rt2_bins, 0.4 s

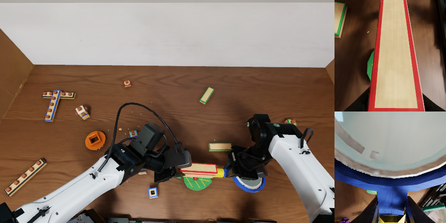R 188 -186 107, -19 40 -90, -98 -6 18, 23. L 183 -26 132, -7 -74 -67, -98 -6 16, 32. Camera 54 4 754, 49 3 -87, 3 -100 -2

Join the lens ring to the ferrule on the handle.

0 126 130 125 142 132 128 255 127 134 127 134 136 131 255
